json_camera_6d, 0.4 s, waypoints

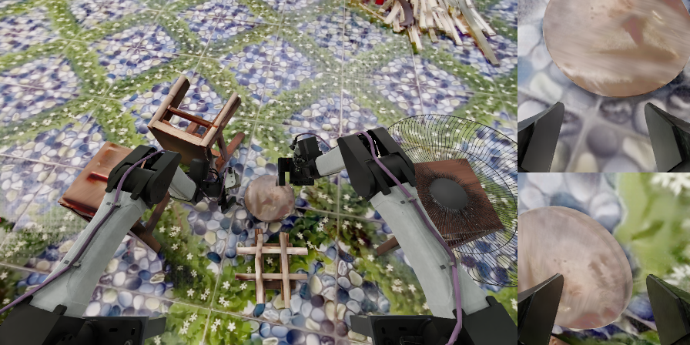R 114 40 915, -37 10 92, 93 1 37, 87. L -75 87 900, 87 9 48, 18 86 -48, 86. Camera 875, 0 -47 -88
{"right": {"position": [0.114, 0.040, 0.915], "rotation": [-0.023, -0.995, 0.096, 0.929, 0.015, 0.371], "gripper": 0.087}, "left": {"position": [-0.075, 0.087, 0.900], "rotation": [0.454, -0.504, -0.735, 0.179, 0.859, -0.479], "gripper": 0.086}}

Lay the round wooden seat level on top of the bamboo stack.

{"right": {"position": [0.114, 0.042, 0.917], "rotation": [-0.024, -0.995, 0.099, 0.928, 0.014, 0.372], "gripper": 0.087}, "left": {"position": [-0.076, 0.090, 0.902], "rotation": [0.463, -0.509, -0.725, 0.183, 0.856, -0.484], "gripper": 0.087}}
